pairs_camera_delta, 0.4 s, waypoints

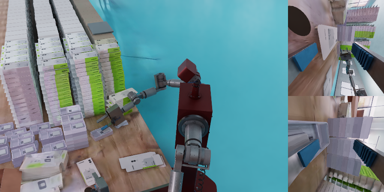R -292 197 1941, -81 53 -24, -26 -69 -67, 73. L -267 467 1573, -46 -31 83, -10 -91 -39, 73. Base. Head 0 54. Camera 1339, 0 -83 -56

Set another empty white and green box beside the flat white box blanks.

R: position x=-5 y=+9 z=-1 rotation rx=+0.0 ry=-0.2 rz=+0.1 grip=+1 | L: position x=-7 y=-7 z=+16 rotation rx=+0.2 ry=+0.2 rz=+0.1 grip=+1 | base forward=+0 left=+0 turn_left=+0.0 | head pan=+0.0 tilt=-0.1
